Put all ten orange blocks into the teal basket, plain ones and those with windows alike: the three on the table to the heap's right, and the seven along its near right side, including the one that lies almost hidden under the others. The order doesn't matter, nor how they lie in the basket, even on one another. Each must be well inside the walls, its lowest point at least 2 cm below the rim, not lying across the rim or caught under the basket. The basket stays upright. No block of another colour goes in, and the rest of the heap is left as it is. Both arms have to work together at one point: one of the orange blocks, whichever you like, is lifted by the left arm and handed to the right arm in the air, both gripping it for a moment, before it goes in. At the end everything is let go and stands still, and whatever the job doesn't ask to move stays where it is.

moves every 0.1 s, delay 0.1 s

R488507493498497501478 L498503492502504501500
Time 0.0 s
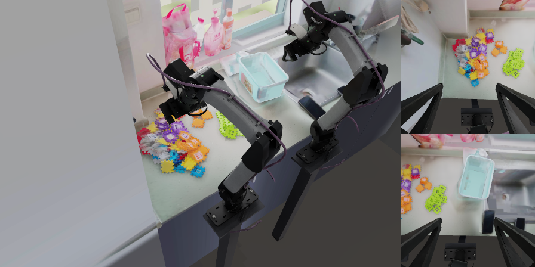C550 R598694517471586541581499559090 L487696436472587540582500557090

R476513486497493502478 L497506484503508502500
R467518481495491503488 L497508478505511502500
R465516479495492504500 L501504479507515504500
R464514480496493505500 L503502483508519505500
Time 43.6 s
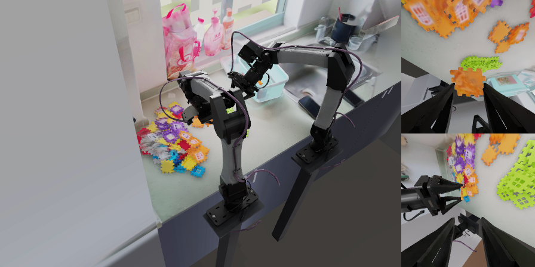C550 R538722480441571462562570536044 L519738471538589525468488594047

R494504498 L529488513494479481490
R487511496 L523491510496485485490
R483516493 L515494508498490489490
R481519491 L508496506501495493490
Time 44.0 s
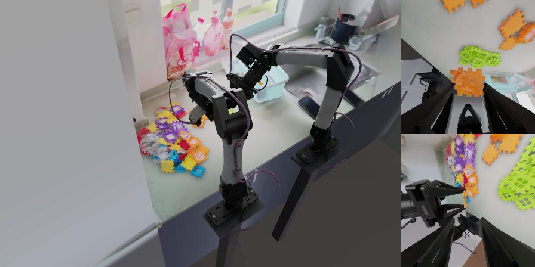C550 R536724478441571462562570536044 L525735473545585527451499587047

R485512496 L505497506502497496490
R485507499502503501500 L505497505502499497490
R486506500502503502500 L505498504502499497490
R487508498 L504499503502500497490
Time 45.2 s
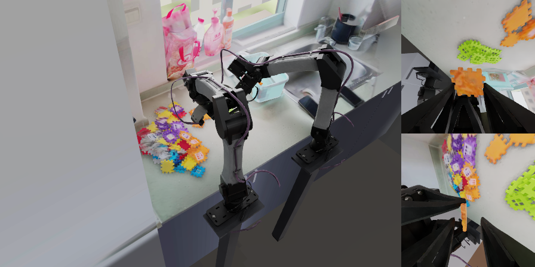C550 R529734474441571463562570536044 L527734475548582530448500585047

R496500500
R497500500
R497500500
R497499500
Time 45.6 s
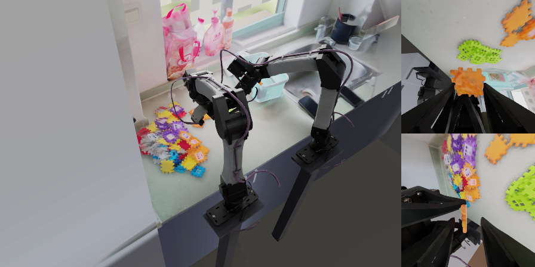C550 R528734474441571463562570535044 L527734475548582530448500585047

hold
hold
hold
hold
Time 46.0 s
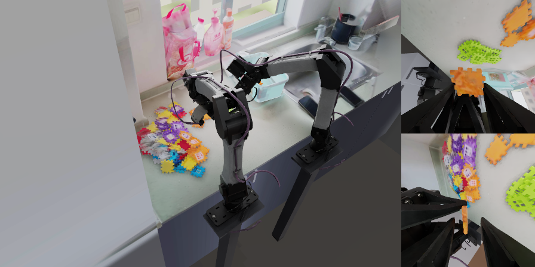C550 R528734474440572464562570535044 L527734475548582530448500585047

hold
R498498499500500500460
R497496499500500500460
R497496499500500500477
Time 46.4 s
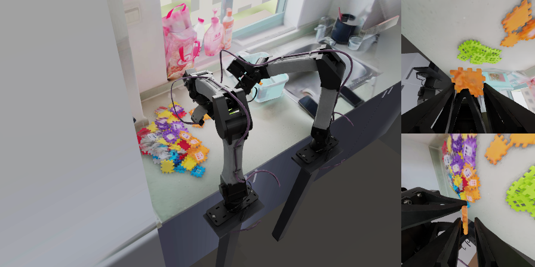C550 R528734473440571463562570536014 L527734475548582529448500585047

R499497501500501499495
R499498501499502499495
R499497501
R499497501
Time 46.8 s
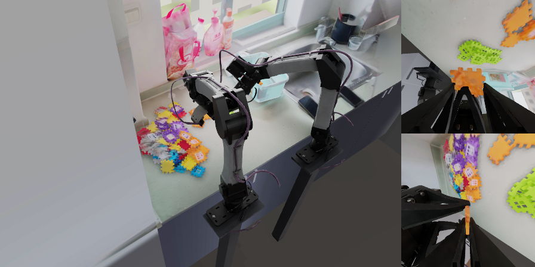C550 R527734473440571463561570537005 L527734475548583529448500586047

R499497501
R499498501
R499498501
R499498502
R499498501
R499498501
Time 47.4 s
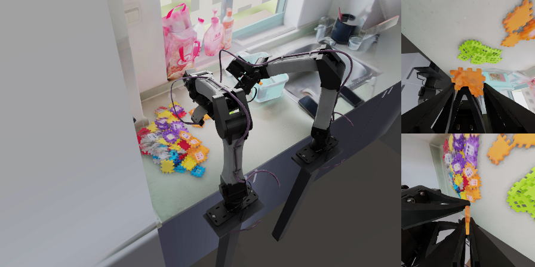C550 R527734473441572463561570537005 L527734474549582529448500586047

R499498501
R499498501
R499498501 L499501501500499501526
R499498501 L499500501500500501526
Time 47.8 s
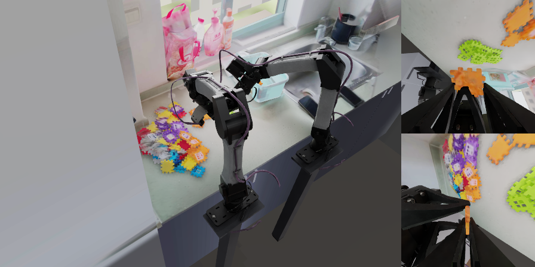C550 R527734473441572463562569537005 L527734474549582529448500586048

R499498501 L499501501500499501523
R501501500503496502496
R501502500505494502496
R502503500505494502496 L500501498
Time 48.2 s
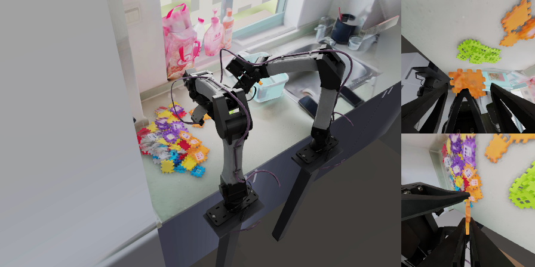C550 R527733473440571464566570529005 L527734475548582530448499585071

R501502500505494502496 L492489492501500502500
R501502500504495502496 L484478487503499503500
R501502499503496501496 L482474486503499503500
R511494508503500500496 L481475485506503504500
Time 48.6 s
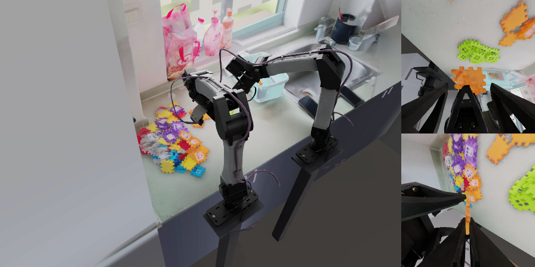C550 R527733473440572464563570534005 L525731474547582532447498585071

R520485516503503499496 L485482484507507506500
R528478522503506499496 L488487482507510506500
R531475530505508499496 L488488482508511507500
R531475532507507499496 L489490482509512508500
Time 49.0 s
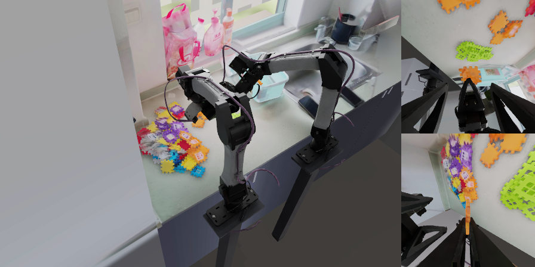C550 R531731478440573467565568534005 L520725470544582537451488586071

R530481534507507498496 L489491483509513508500
R530487535508506497496 L490493483509513509500
R531489536508506496496 L490496482508513509500
R530489535509505496496 L491497482508513509500
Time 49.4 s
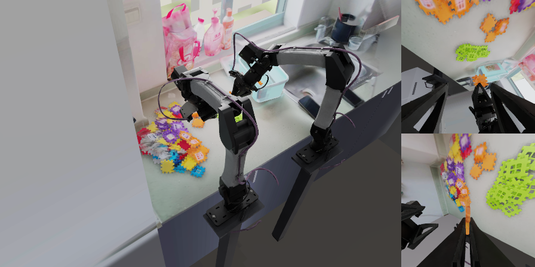C550 R539728490440576477569565533005 L517721466540582541461475589071

R529488536509505496496 L491498482508513509500
R529489536509504496496 L491498483508513509500
R530490536508503495496 L491499484508513510500
R530492536508503494496 L491499484508513510500
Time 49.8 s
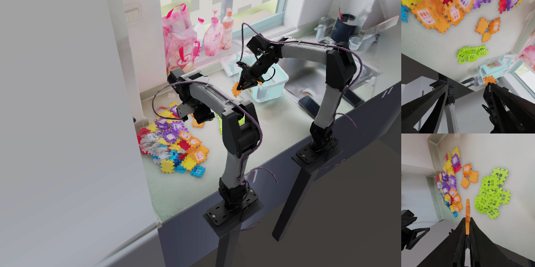C550 R547725503441580487573559535005 L514719462537582544474464589071

R529496535506502492496 L491499484508513510500
R529500534505502491496 L491499484508513510500
R530501534504501491496 L491499485507513511500
R531500534504501491496 L492499485507513511500
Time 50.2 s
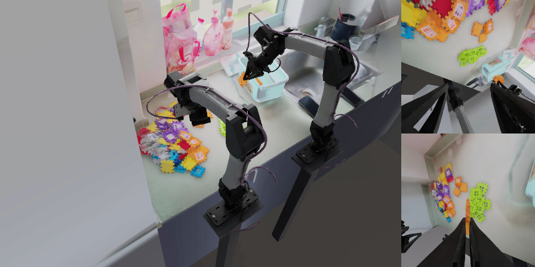C550 R555723516445583496577552537005 L511718458534582547487454588071

R530499533504500491496 L492499486507513511500
R530500533504500491496 L492499486507513511500
R531500532503499491496 L492499486507513511500
R531501532502500491496 L492499486507513512500
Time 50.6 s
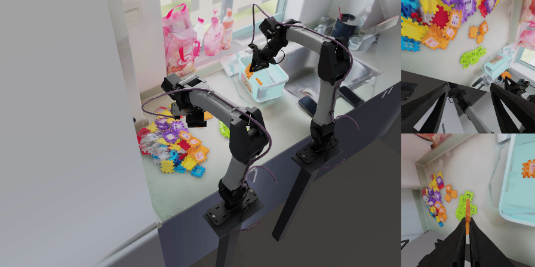C550 R562723529451587502581545539005 L509716454530581550502447585071

R531501531501500491496 L492499486506513512500
R532502530500500491496 L492499486506513512500
R532503529500500491496 L491500487506513512500
R531512526499499491496 L491500486506513513500
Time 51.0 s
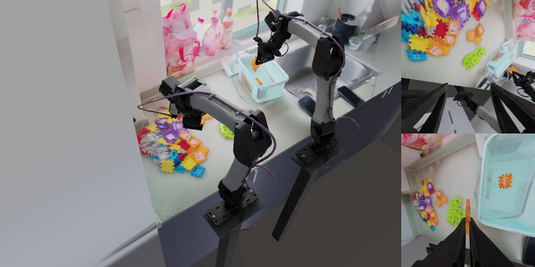C550 R570722542457590507584537541005 L506714451526581552517443580071

R528522523498498492496 L491500486506513513500
R525527519498498493496 L492499487506513513500
R519535513498498494496 L492499487505512513500
R513538508499498496496 L492499487505513513500
